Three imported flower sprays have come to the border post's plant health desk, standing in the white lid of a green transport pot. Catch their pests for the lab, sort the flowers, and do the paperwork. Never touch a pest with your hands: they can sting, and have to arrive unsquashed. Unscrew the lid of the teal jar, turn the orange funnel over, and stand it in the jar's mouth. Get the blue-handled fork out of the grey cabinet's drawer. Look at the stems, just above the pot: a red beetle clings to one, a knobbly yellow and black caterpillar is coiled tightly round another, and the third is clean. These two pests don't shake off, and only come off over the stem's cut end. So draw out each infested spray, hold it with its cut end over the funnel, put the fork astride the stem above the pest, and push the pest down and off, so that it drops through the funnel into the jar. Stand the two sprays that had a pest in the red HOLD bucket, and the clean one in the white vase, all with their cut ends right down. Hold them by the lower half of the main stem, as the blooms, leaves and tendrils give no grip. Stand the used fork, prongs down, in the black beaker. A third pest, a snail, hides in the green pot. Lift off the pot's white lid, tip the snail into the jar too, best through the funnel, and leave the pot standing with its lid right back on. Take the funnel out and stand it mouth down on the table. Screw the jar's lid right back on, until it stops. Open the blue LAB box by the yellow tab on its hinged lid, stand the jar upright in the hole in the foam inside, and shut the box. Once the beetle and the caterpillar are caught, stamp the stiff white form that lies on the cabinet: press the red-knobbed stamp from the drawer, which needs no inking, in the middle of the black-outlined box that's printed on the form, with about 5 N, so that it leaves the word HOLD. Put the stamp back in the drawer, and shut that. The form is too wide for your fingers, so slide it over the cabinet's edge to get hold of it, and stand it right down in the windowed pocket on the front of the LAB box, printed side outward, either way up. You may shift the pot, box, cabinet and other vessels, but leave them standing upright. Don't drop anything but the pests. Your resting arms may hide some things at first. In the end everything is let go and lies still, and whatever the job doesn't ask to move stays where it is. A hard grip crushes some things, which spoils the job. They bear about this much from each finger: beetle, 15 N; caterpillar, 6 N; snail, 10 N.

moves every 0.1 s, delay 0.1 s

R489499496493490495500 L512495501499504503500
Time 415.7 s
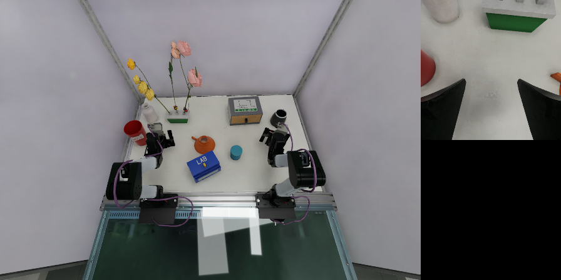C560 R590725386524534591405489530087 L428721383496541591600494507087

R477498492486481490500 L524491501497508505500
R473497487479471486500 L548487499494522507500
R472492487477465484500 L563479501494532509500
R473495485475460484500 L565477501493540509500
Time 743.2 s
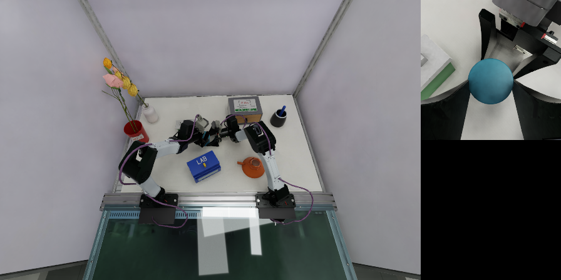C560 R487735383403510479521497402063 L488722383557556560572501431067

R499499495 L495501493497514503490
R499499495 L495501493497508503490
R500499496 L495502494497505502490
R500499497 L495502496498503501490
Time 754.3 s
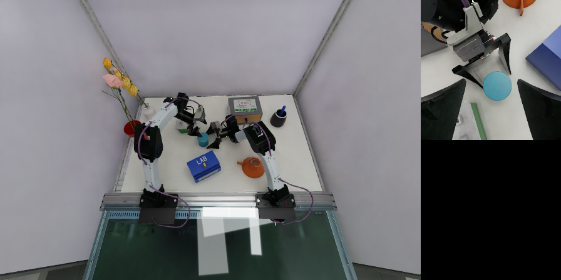C560 R486732381404508474526500404086 L489703382583553483475507403087

R502507505498504498500 L491522497495499509500
R502507505498504498500 L491522497495499509500
R502507505498504498500 L491522497495499509500
R502507505498504498500 L492522497495499509500
R502508505498504498500 L493521497495499508500
R502508505498504498500 L494518497495499506500
R502508505498504498500 L495514497495499505500
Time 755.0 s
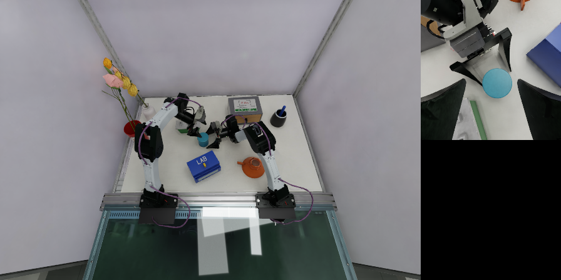C560 R486732381404508474526501404086 L488705382581556483475506403087

R502508505498504497500 L496513497496499504500
R502508505497504497500 L496513497496499504500
R502508505497504497500 L496512497496499504500
R502508505497504497500 L496512496495499504500
R502508505497504497500 L496512496495499504500
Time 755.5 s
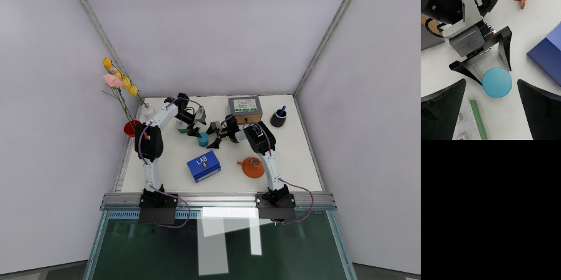C560 R486732381404508474526501404086 L488706382580557483475506403087

R502508505497504497500 L496512496495499504500
R502508505497504497500 L496512497495499503500
R502508505497504497500 L496512497495499503500
R502507505498504498500 L496512497495499503500
R501506506499504498500 L496512497496499503500
R501506505499503498500 L496511496496499503500
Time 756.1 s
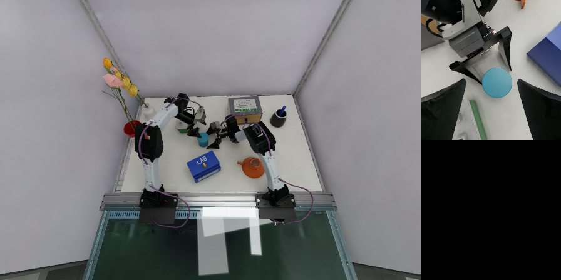C560 R486733381404508474526499403086 L488706382580557483475506403087

R501505505499503499500 L496510496496499503500
R501505505 L496510497496499503500
R501504505 L496510497496499503500
R501504505 L496510497496499503500
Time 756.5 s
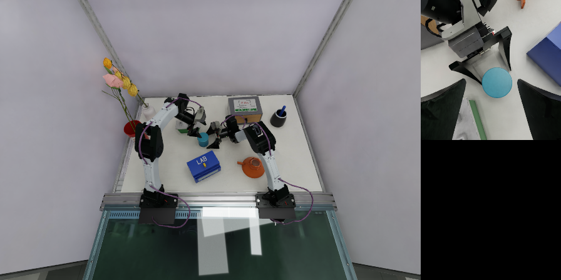C560 R486733381404508475525499403086 L488706382580557483475506403087

R501504505 L496510497496499503500
R501504505 L496509496496499503500
R501504505 L497508496496499503500
R501504504 L498506496497499502500
R501504503 L498504496497499502500
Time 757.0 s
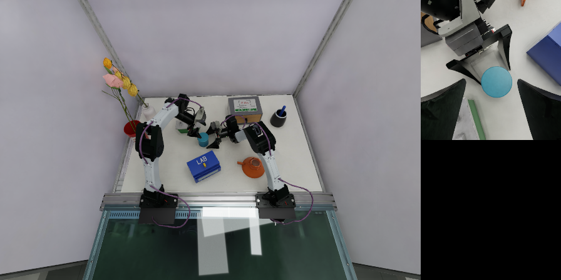C560 R486733381403509475525500403086 L488708382580558482475504403087

R501505501 L498504496497499502500
R501505501 L498504496
R501505500 L498504496
R501505500 L498504496
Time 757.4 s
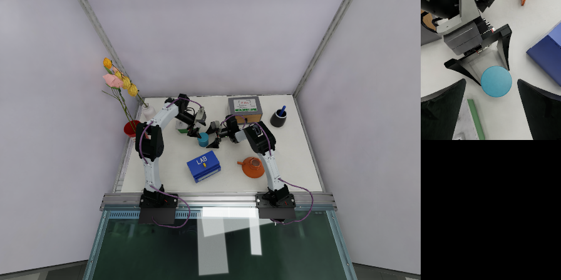C560 R486733382403509476524500403086 L487708382579559482476504403087

R501505500 L499504496
R516505500494502497500 L499503496
R530506501490503494500 L499503496
R539504501490503494500 L499503497
R544498501493503496500 L499503497
R545487502496508494500 L499503497
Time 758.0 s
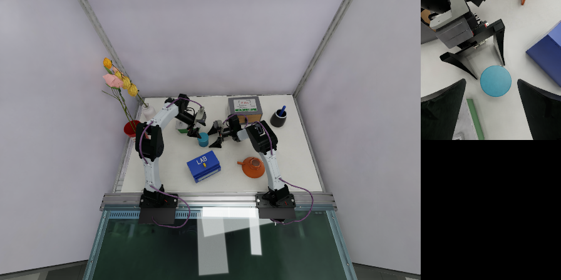C560 R492735384403511479520494402086 L487708382579559482476503403087

R543481501498512492500 L499503497
R535465499498517489500 L499503497
R527451502499520487500 L499503497
R516438507501521485500 L499503497
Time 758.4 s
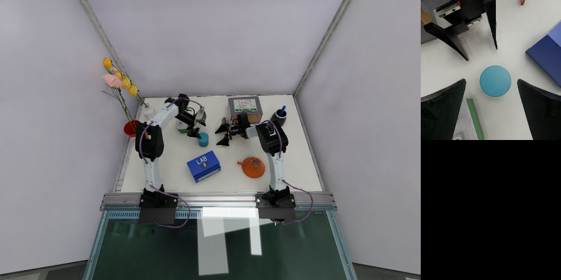C560 R504729386402518492506490401086 L487708382579559482476503403087

R510433511501522483500 L499503497
R518439508499519485500 L497503487495492502500
R526445505499515487500 L494503478492483504500
R526449502496510491500 L493499480494476506500
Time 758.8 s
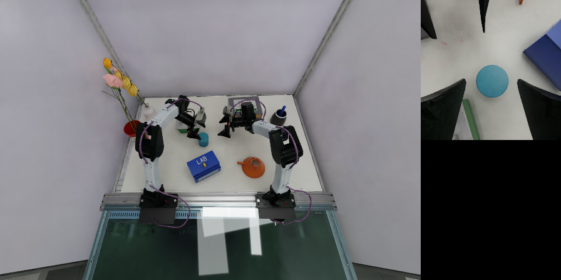C560 R508707391405530513486497401086 L486712378578559481479495402087

R523452502495506493500 L497483496503472506500
R530463489489510491500 L501475512510470506500
R538475471484514488500 L500480516509468506500
R550488449479522483479 L498487516507466507500
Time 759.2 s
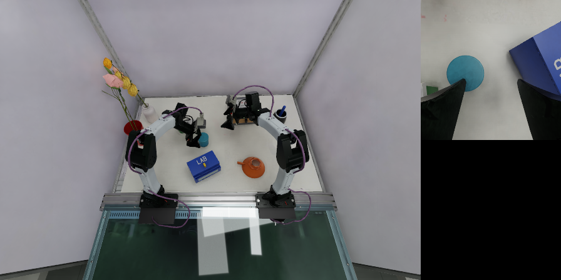C560 R514693393409537520476495403086 L483713370575566494504486401087

R558493439478530480479 L496489516506466507500
R560502434476536477467 L496488516507465507500
R560508435476539475481 L495484517508465507500
R561505443479542475475 L495483517509465507500
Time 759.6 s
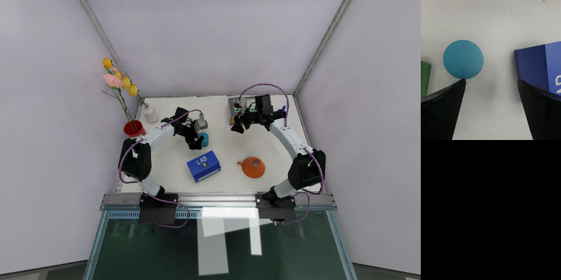C560 R529686378424555536450488414054 L481715368565575513534486407087

R562502447481544475486 L494482517509465507500
R562500449484542476491 L493485516509468505500
R563497451486540477500 L492488514509472504500
R556494460490532482500 L495497516508479502500
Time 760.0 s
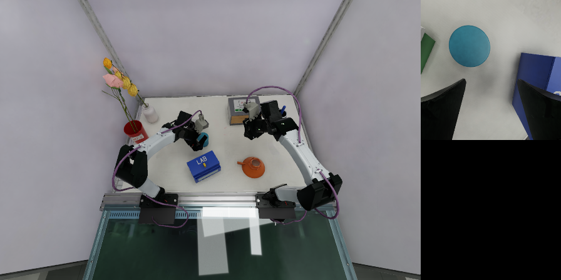C560 R545683364456574551420492441035 L479716367550581529560492420087

R549492468493525486500 L499503518508486501500
R534495478496516491500 L503505519508492499500
R521498486497510494500 L505508519509495498500
R512499493498506497500 L506504517508497497500
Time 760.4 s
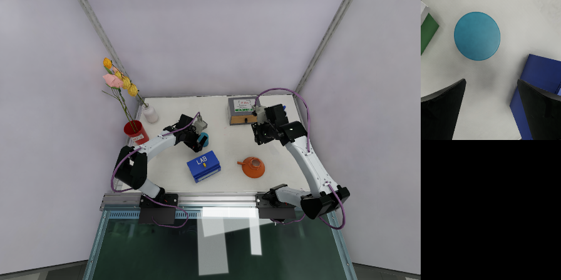C560 R556681355476581553409500459035 L477720367542584535570494429087

R508498496499504498500 L506498517508498497500
R506497497 L507491518509499497500
R505497498 L507489518509499497500
R497494503503498502500 L509482526513499496500
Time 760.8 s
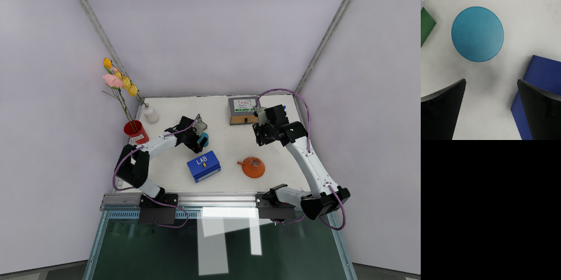C560 R557682354479583552408500462035 L477723367542584535571494430087

R488492507506494505500 L512475535516499496500
R489492507505494505500 L511475534515499496500
R490492507505495504500 L511477531514500496500
R494494504504496502500 L510477528513500496500
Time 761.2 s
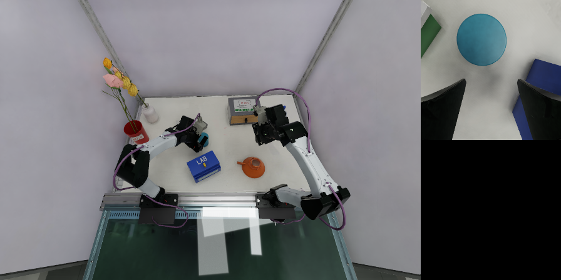C560 R556681355477581553408499461035 L477722369542583538571496430087

R495495503503496501500 L510477526512500496500
R497495503503497501500 L509478525512500496500
R497495503503497501500 L509478525512500496500
R497496503503497501500 L509478525512500496500
R497495503503497501500 L510478524512500497500
R497496503503497501500 L510478524512500497500
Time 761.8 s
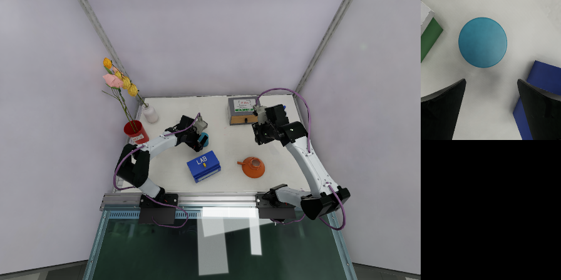C560 R556681356476581554408499461035 L478722370542582539571496430087

R497496503503497501500 L509480522511500497500
R497496503503497501500 L507483519509500497500
R497496502503497501500 L507485517508501497500
R497496502503497501500 L507485516508501497500
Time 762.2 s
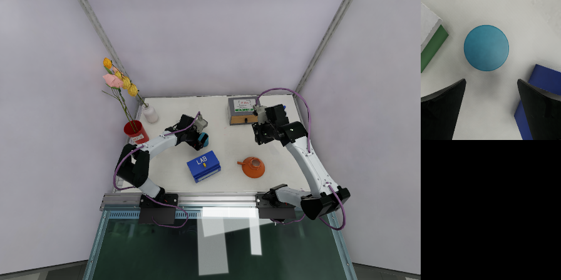C560 R556681356476581554408499461035 L478720372542581541572498430087

R498496502502497501500 L507485516508501497500
R498497501502498501500 L507485516508501497500
R498497501502498501500 L507485516508501497500
R498497501502498501500 L507485516508501497500
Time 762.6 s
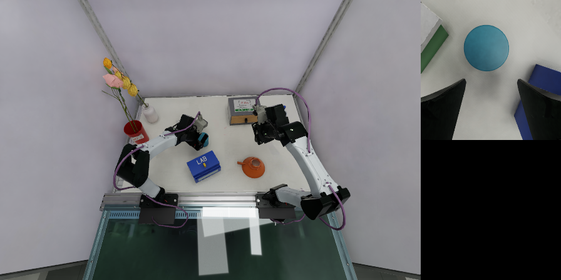C560 R555680356475580554408499460035 L478720372542581541572498430087

R498497501 L507486514507501498500
R498497501 L505489510506500498500
R498497501502498500500 L503494505503500499500
R499497501 L500498502
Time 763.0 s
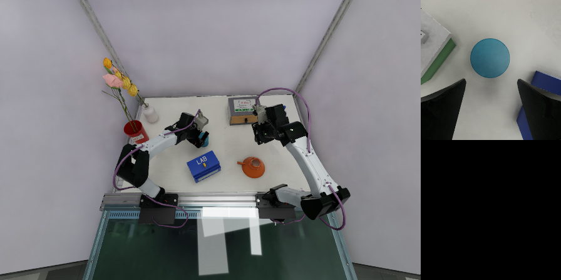C560 R555680356475580554408499460035 L480717376545577546571500430087

R499497501
R499497501
R499497501
R499497501 L499512495497499501500
R499497501 L499524490495499502500
R499497501 L504523497496499501500
R499497501 L509521504498499500500
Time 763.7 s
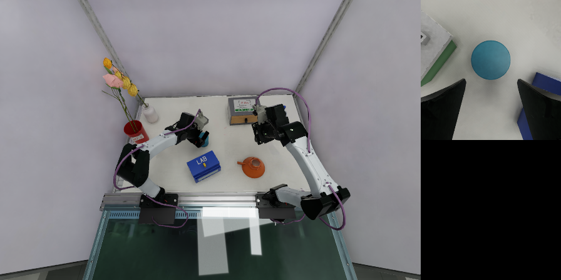C560 R555680356475580555408499460035 L481718376545577546571501430087

R499498500 L510519507
R500498500 L511515509
L512510511
L514505513
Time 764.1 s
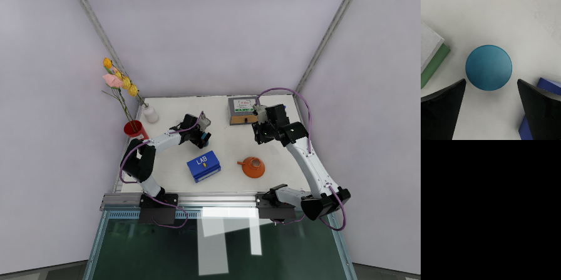C560 R555680356475579556409499459035 L483724378544578544571500429087

L511502510
L506501505
R493506495499501499500 L502501501
R486512489498503497500
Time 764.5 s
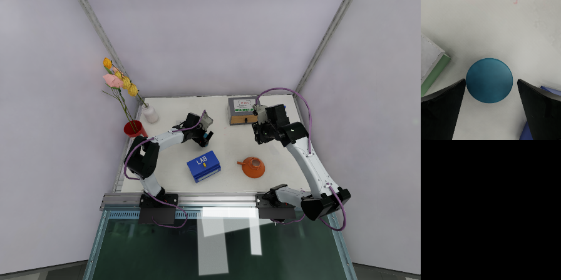C560 R555680356474579556409500459035 L486725381545577545571500429087

R467518482496503496500 L501501499499498499469
R454524478494505495500 L501501499499498499469
R443519478496508497500 L501500503500499500478
R439515480498510498500 L501499506501499500490
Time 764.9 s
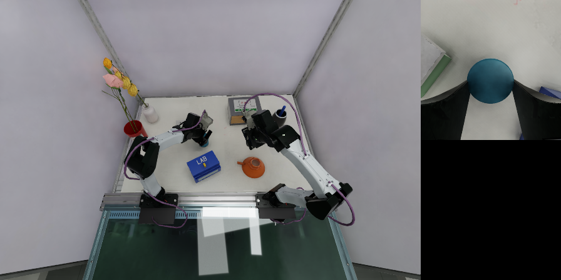C560 R542682349471580552413500451035 L486724381545577545571501429067

R438513482501512499500 L501499506501499500490
R437509483504512501500 L501499505501499500490
R436508484506512503500 L501499503
R435510483508512504500 L501499503
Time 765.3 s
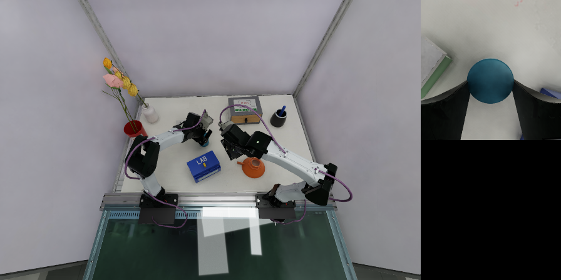C560 R520687339472582549414502449035 L486724382545577546571501429067

R439510485508511504500 L499488496499499500490
R442509487509510505500 L496477489497499500490
R456504491508510503500 L500464490497498500490
R467500493507509501500 L505452494
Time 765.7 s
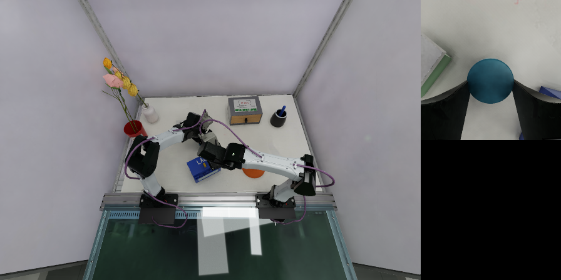C560 R500692331471580553414502449035 L485724381543579544571500429067

R481509499506509500500 L498443494500499497490
R491522503505508499500 L488443491501500496490
R502528506504508499500 L461461475497498497490
R506530506504507499500 L441477464495497498490
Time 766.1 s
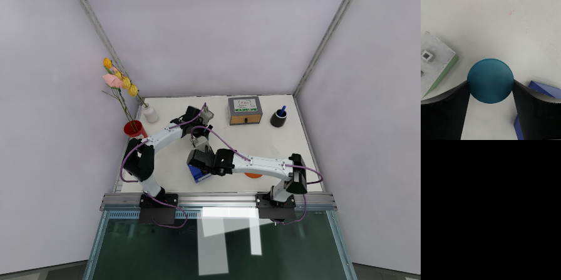C560 R491693328469577556413500451035 L486711381544578544571500430067

R506529505504506499500 L429484461495495499490
R504526505504505500500 L426490456494495499490
R503517505504505501500 L433479461496496498490
R503510505504505500500 L438468467499497497490
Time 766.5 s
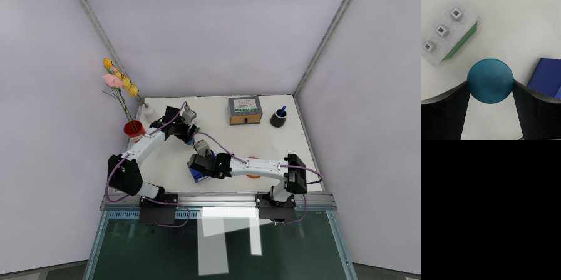C560 R492702328471578556412501453035 L463703374540578548578499437067

R504503505504505500500 L447467469499499497490
R506503505503504499500 L455469469499501497490
R507503505503504499500 L470474473498503496490
R508504504503504498500 L480477476499504496490
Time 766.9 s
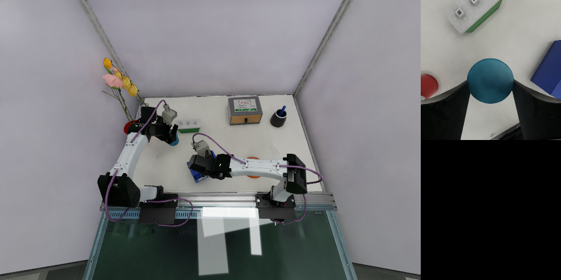C560 R491703328469577557412500453035 L443694368535578552583500444067

R504503501501503499500 L493485480499505496490
R500503498499501499500 L502490484499505496490
R500503498 L507493488499505496490
R501503499 L508493491500504496490
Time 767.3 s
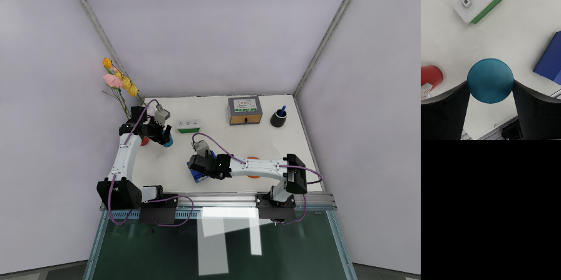C560 R490703328469576556412499453035 L438692365536578551582499443067

R501502499 L504492501502502498490
R501502500 L501491510504500500490
R501502500 L501491510504500500490
R501502500 L501493508504500500490
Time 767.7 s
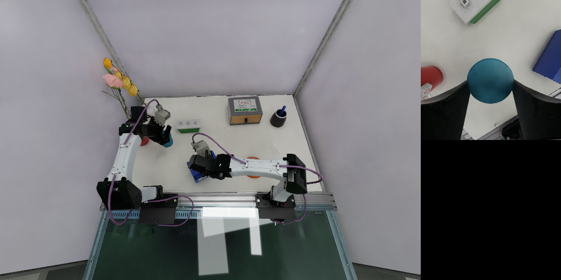C560 R490703328469577556412499452035 L438691365536578551582500443067

R501502500 L501496505
R501502500 L501496503
R501502500 L501496503
R501502500 L501497502
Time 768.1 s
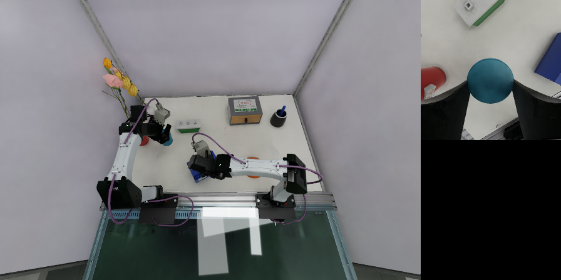C560 R490703328468577556412499452035 L437690366535578552582501443067

R501502501 L502497502
R502502501 L502497502
R503503501 L502497502
R504502501 L502497502
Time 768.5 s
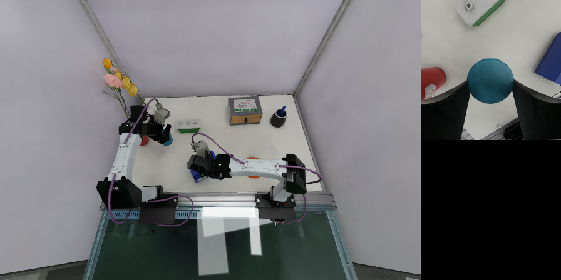C560 R489703328468577556412498453035 L437690367535578552582501443067

R504502501 L502497502
R504502501 L502497501
R504502501 L502498501
R504502501 L501498500
